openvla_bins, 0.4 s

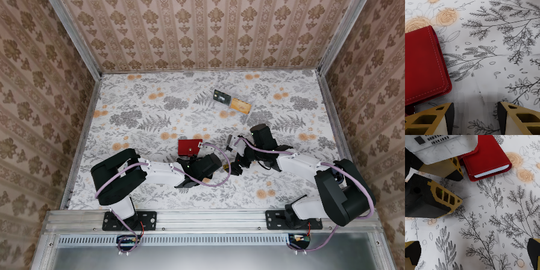R 109 82 966, -71 12 70, 32 -82 47, 94. L 13 106 1007, 22 -23 95, 94 29 -15, 38. Camera 954, -3 -49 -87

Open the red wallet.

108 104 135 128 112 100 255 101 116 118 126 112 98 114
